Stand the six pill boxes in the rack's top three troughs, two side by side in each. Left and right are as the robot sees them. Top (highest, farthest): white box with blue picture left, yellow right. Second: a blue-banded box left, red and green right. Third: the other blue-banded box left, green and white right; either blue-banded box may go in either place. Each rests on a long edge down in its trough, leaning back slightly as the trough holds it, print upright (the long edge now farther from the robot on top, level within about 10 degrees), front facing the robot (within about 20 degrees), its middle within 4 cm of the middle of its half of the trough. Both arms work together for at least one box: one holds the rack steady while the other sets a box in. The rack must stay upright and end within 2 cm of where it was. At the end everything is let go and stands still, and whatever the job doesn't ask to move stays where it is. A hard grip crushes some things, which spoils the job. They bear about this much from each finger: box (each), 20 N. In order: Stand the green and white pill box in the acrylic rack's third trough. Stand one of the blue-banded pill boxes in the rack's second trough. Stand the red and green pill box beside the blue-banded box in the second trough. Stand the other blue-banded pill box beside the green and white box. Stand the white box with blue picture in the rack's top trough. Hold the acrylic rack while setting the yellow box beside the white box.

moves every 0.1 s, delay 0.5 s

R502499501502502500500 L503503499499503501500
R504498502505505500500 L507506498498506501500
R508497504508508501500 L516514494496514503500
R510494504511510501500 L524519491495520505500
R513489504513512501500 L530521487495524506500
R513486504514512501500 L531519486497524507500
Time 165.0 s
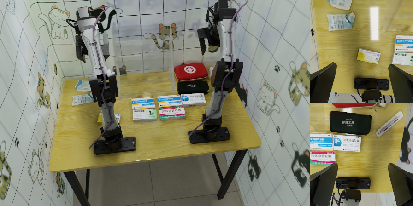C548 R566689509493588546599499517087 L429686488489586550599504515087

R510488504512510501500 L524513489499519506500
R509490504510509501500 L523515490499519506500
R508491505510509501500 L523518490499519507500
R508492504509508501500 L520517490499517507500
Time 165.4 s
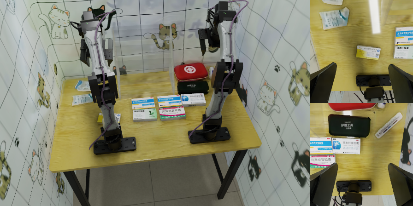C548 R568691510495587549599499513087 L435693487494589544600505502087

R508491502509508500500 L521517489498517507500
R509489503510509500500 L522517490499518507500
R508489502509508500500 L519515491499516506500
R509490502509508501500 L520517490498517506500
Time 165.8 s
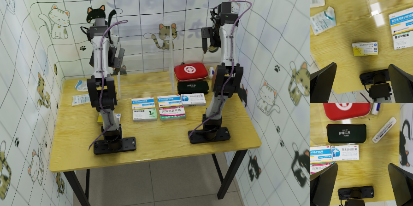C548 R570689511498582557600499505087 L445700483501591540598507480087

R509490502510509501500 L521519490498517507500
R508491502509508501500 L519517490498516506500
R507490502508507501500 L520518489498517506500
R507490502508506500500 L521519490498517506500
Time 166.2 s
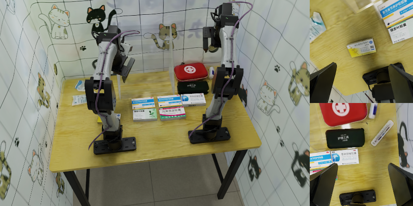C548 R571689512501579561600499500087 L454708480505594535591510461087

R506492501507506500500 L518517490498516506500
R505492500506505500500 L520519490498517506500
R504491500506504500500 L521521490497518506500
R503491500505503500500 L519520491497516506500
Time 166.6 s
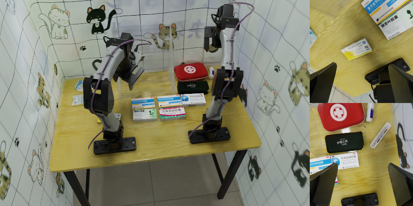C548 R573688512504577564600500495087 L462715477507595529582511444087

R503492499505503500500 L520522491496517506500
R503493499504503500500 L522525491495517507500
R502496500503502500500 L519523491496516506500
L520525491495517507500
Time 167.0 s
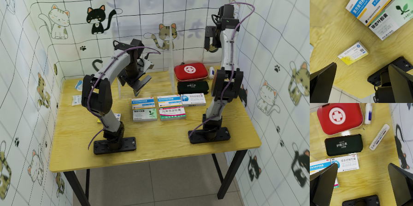C548 R574688513505575566600500492087 L470721474509597524571511430087

L521525491495518506500
L519522491496516506500
L519526490495517506500
L519527490495517506500
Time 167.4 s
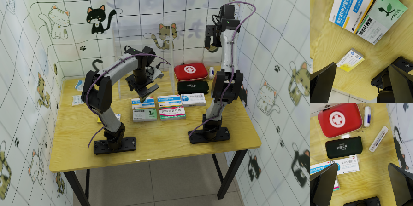C548 R574686513507572569599500490087 L479728471509598518556510418087

L519528490495517506500
L516527490495516506500
L511523492495514505500
L507520493496512504500
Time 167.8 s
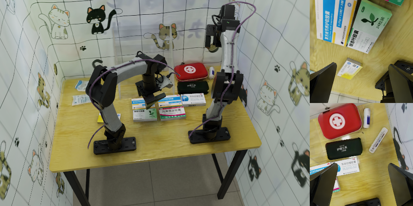C548 R574686513507572569599500489087 L488736468507599512539508408087

L505517493496511504500
L503514492496510504500
L502512493496509504500
L499511493496507504500
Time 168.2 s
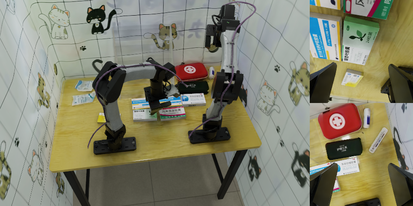C548 R574686513507572569599500489087 L494744466505600508525506403087

L498511493496506504500
L498512492495506504500
L498512491495506504500
L496509491495505504500
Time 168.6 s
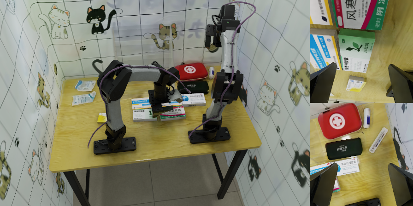C548 R574686513507572569599500489087 L497748466504600506517505402087

L495506491496504503500
L495504492496503503500
L495504492496503503500
L495504491496503503500
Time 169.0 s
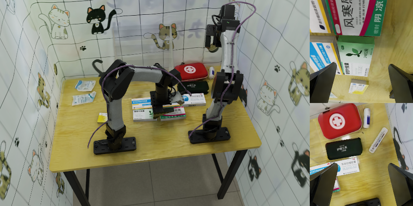C548 R574686513507572569599500489087 L499751466503600505512505401087

L494504491496503503500
L494503492496502503500
L495502493496501502500
L496501494497501502500
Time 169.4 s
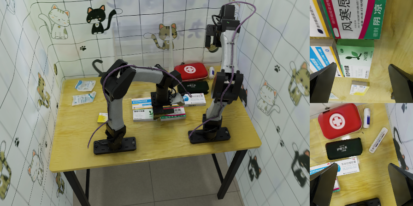C548 R574686513507572569599500489087 L499752466503600505511505401087

L496500495498500502500
L496500496
L497500497
L497500498
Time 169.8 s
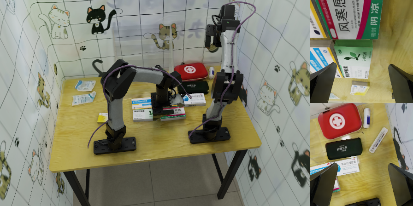C548 R574686513507572569599500489087 L498753465502600504509504400087

hold
hold
hold
hold
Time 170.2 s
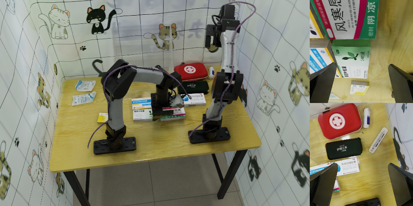C548 R574686513507572569599500489087 L498753465501600503508502400087

hold
L500500501500500500494
L499501501500500500494
L497503503500500500489
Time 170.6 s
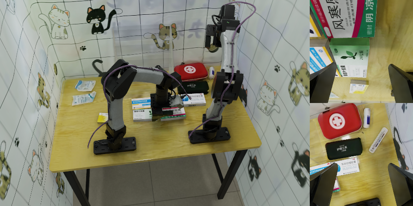C548 R574686513507572569599500489087 L497753464500600502508502400087

L495505505500500500489
L494506508500500499489
L494507511501501499489
L495508513501501498489
L499507513502501497489
L502508512502501497489
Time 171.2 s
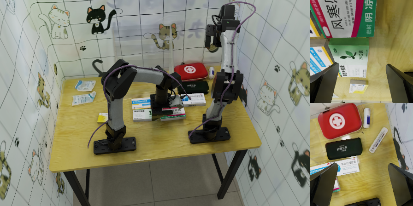C548 R574686513507572569599500489087 L497753464499600501508501400076

L505509511503501496489
L506512510503501496489
L506513509503501496489
L507511510503501496489
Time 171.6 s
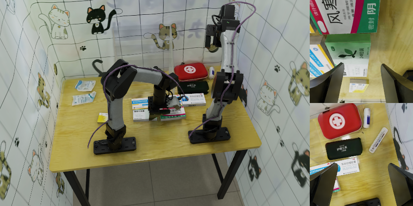C548 R574686513507572569599500489087 L493755464497600499508499400060

L507509511503500496489
L507506510503500496489
L506506509503500497489
L505506506502500497489
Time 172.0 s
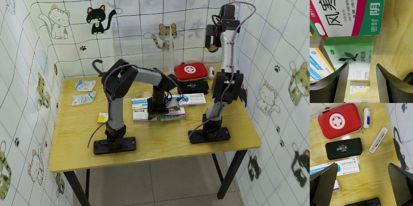C548 R574686513507572569599500489087 L492758464497600499508499400044

L504506504502500497489
L502506498502500497489
L499506492502500497490
L495506488502500497492
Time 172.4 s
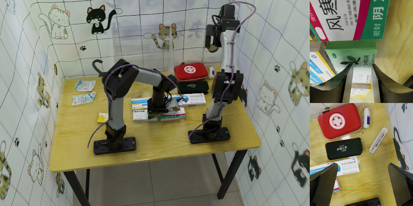C548 R574686513507572569599500489087 L493759465498600500508500400029

L493506483
L492506484
L491506484
L492506486497497502500
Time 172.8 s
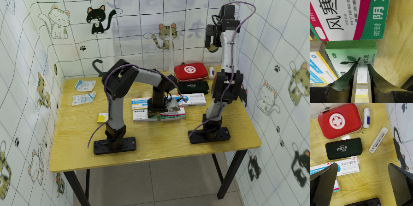C548 R574686513507572569599500489087 L492759465498600500508500400014

L492506487496497502500
L492502487496497502500
L492497487496497502500
L493487488496497502540
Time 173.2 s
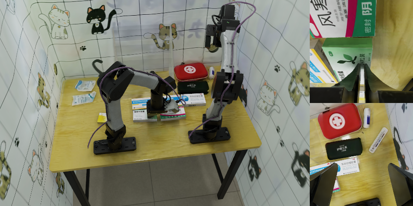C548 R574686513507572569599500489087 L492759463502600505505505400005

L494476489496497502540
L502474495496497501540
L512473505499498498539
L518477510502498496532
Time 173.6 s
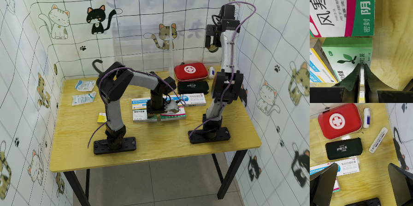C548 R574686513507572569599500489087 L492759463502600505505505400005

L516485509501499497514
L513491508
L513494509
L514494510
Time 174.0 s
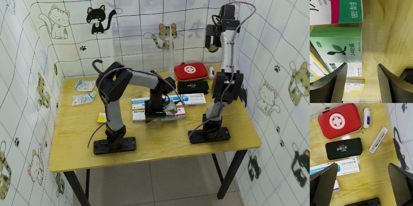C548 R574686513507572569599500489087 L490756460498600500506500400060

L514493509502499498500
L512495508502499498500
L511496507502499498500
L509497507502498498500
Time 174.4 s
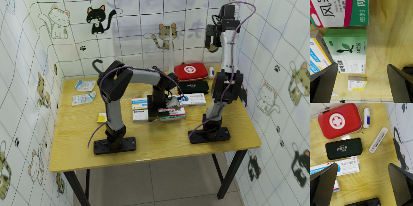C548 R574686513507572569599500489087 L493753462499600500507500400083

L509498507502498497500
L509496508503498497500
L510496508503499497500
L510496508503499497500
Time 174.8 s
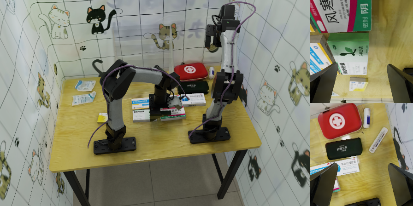C548 R574686513507572569599500489087 L495753463498600499506500400083

L510496508503499497500
L510495508503499496500
L510495508503499496500
L509495507503499496500
L507497506503499497500
L505498504502499498500
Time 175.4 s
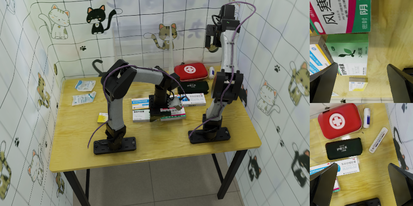C548 R574686513507572569599500489087 L495754462497600499506499400083

L504499503
L503499503
L502500502
hold
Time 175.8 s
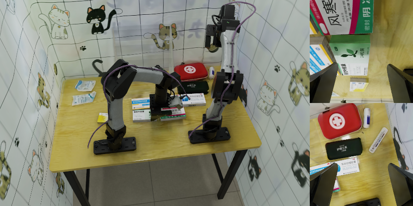C548 R574686513507572569599500489087 L496753463498600500507500400083

hold
hold
hold
L501501502
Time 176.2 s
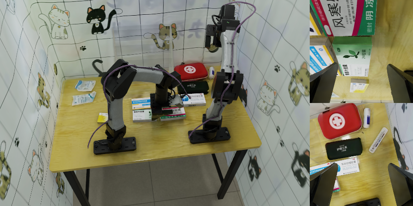C548 R574686513507572569599500489087 L497752464500600501508501400083

L502502505
L503504507
L502505506
L501507506
L501507506
L501508506
L501509507
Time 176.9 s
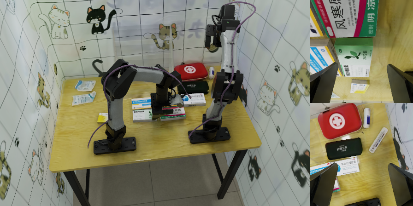C548 R574686513507572569599500489087 L498752465501600502508502400083

L501509507
L500510506
L499509506
L498507505
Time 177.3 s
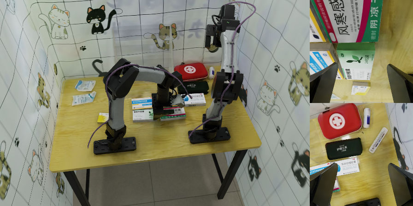C548 R574686513507572569599500489087 L499754466500600501508501400083

L496505503
L495505502
L495504502
L494504501
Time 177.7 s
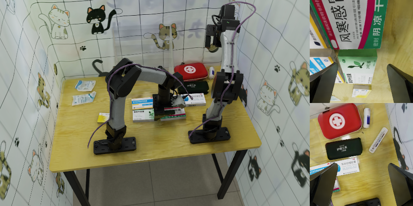C548 R574686513507572569599500489087 L500756467501600501508501400083

L494504501
L495504501
L496504500
L497505499
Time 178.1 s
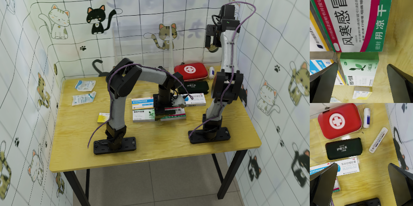C548 R574686513507572569599500489087 L501757468501600502508502400083

L497506499
L497509498
L496511498
L496512497
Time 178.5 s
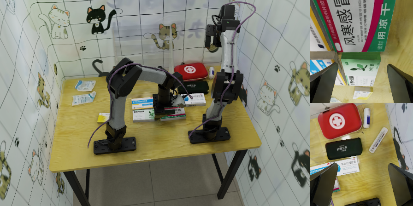C548 R574686513507572569599500489087 L500757468501600502508502400083

L497510498
L498509498
L498509499
L498507498
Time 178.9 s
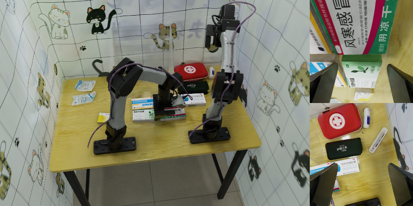C548 R574686513507572569599500489087 L500759468501600502507502400083

L497505498
L497503498
L497503498
L497503497
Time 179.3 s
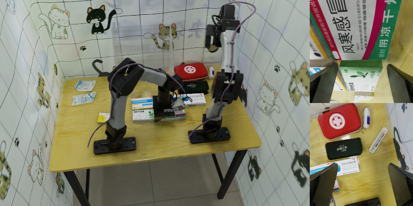C548 R574686513507572569599500489087 L500761468501600502507502400083

L497502497
L497502498
L498501499
L498501499
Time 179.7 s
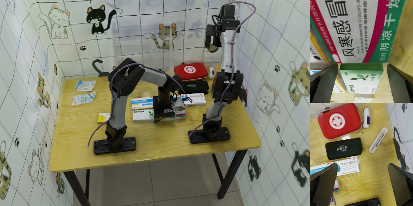C548 R574686513507572569599500489087 L500762468501600502507502400083

hold
hold
hold
hold
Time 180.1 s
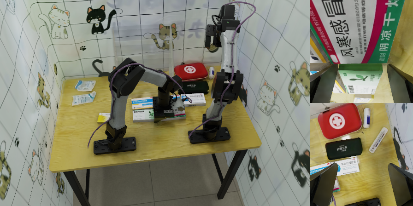C548 R574686513507572569599500489087 L500762468501600501507501400083

L501498501
L501496501
L502491502
L502486502
L502484502
L502483502
L501485502
L501487501
L501487501
L502488502
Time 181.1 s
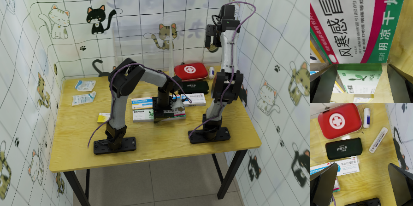C548 R574686513507572569599500489087 L500762468500600501507501400083

L502488502
L502489502
L500492500
L500494500
